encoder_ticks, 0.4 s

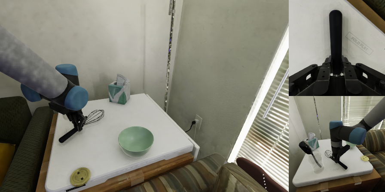R joints -174 -45 97 -142 -90 182, 622 206 33, 0 0 -100, -7 100 0, 17. Camera 323 -347 492, 76 47 -45, 54 -84 5
74,1535,3152,432,1023,4123,17

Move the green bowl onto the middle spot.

72,1534,3153,436,1027,4122,46
